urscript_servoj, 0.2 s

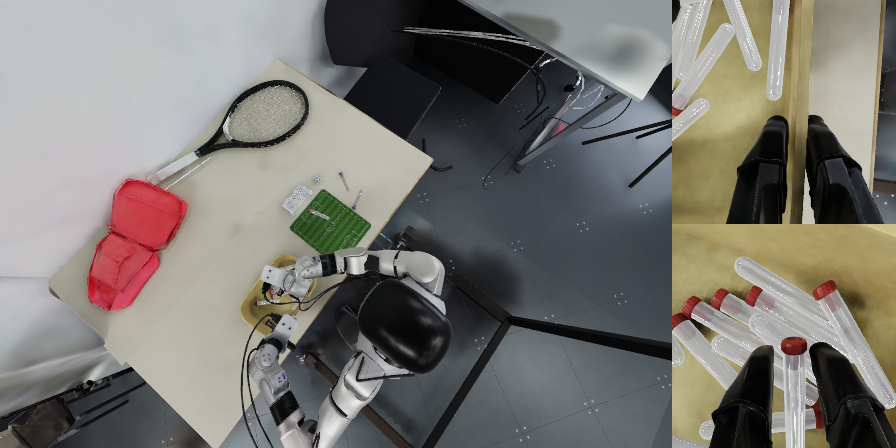R joints -76 11 29 43 85 57 -67, 309 111 30, 40 15 -90, 34 -94 -1, 22. L joints -3 82 -5 -15 -23 7 -61, 210 190 50, 12 -54 -83, -99 -8 -9, 5. Camera 162 23 880, 15 -19 -97, -79 -61 0
servoj([-1.3269, 0.1959, 0.5011, 0.7437, 1.4840, 0.9863, -1.1668]) # right
rq_move(186) # right
servoj([-0.0528, 1.4334, -0.0934, -0.2597, -0.4081, 0.1278, -1.0702]) # left
rq_move(239) # left

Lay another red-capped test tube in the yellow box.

servoj([-1.3260, 0.2056, 0.5178, 0.7435, 1.4733, 0.9829, -1.1632]) # right
rq_move(183) # right
rq_move(255) # left
